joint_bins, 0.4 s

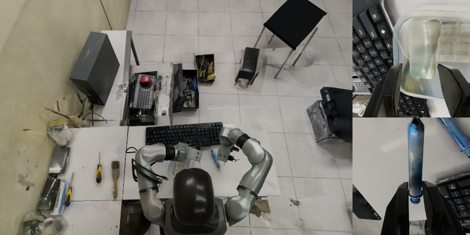R joints -112 -54 122 15 5 -29 66, 273 -199 110, -13 -27 -95, 45 84 -30, 13. L joints -112 32 -108 -10 -55 54 -23, 272 29 83, 17 -5 -98, -93 32 -18, 39. Camera 15 49 1096, 40 1 -91, -2 -100 -2

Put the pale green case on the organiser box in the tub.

128 128 128 128 128 128 128 0 111 138 126 119 134 119 108 238
